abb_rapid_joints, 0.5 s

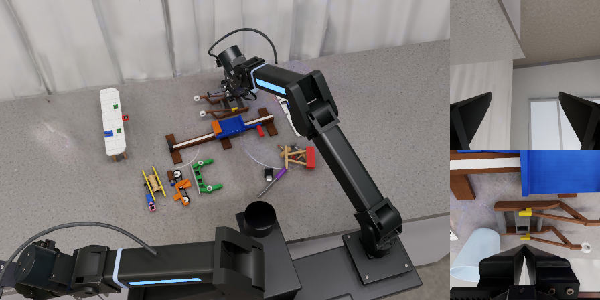R joints 18 158 126 -30 7 14, 594 -86 65, 48 3 -88, -3 100 1, 0. L joints 72 42 24 -21 0 -1, 83 499 262, 23 72 -65, -95 31 1, 85. Camera -237 174 1146, 50 -14 -85, -28 -96 0
T_ROB_R: MoveAbsJ [17.6,157.6,126.2,-29.7,6.9,14.0], vmax, fine, tool0;
T_ROB_R: g_MoveTo 0.0;
T_ROB_L: MoveAbsJ [71.9,42.4,23.5,-20.9,0.1,-0.7], vmax, fine, tool0;
T_ROB_L: g_MoveTo 85.0;

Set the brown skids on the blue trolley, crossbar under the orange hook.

T_ROB_R: MoveAbsJ [17.7,158.2,128.8,-37.4,5.5,14.3], vmax, fine, tool0;
T_ROB_R: g_MoveTo 38.9;
